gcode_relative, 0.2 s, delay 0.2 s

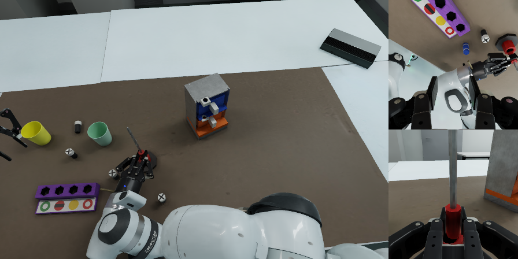R 491 152 90, 95 -28 -14, -28 -96 2, 22. L 438 442 293, -33 -38 -86, 76 -65 0, 44. Camera 145 -5 810, 51 -5 -86, -10 -99 0

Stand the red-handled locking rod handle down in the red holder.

T1 G91 G1 X0.5 Y0.0 Z0.3 A0.0 B0.0 C0.0 S0.1
T2 G91 G1 X0.0 Y0.0 Z0.0 A0.0 B0.0 C0.0 S43.4
